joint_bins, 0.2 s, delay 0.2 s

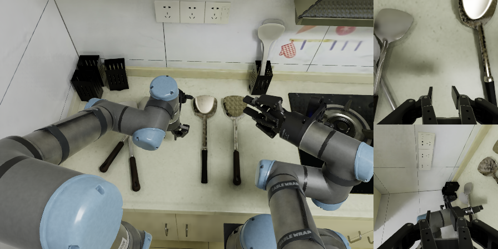R joints -98 -63 -153 14 147 71, 309 -204 353, 63 75 -21, -13 -16 -98, 42. L joints -105 -88 -132 -45 91 -5, 361 22 82, 10 0 -100, -18 -98 -2, 39. Camera -157 -55 994, 53 2 -85, 4 -100 0

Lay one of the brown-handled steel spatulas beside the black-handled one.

128 128 128 128 128 128 122 156 137 126 117 129 169 114
